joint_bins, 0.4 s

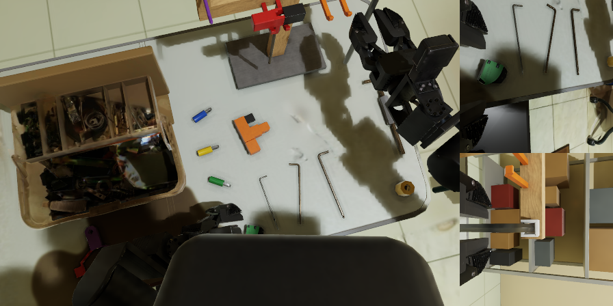R joints 21 -51 1 -121 -48 3 -25, 513 -349 163, 98 -1 -17, -1 -100 1, 26. L joints 9 45 -48 -146 -20 51 -51, 148 -8 7, -4 -64 -76, -100 6 0, 68. Camera 156 24 780, 23 -5 -97, -23 -97 0

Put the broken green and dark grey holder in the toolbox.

128 128 128 128 128 128 128 81 126 125 125 135 127 125 130 209
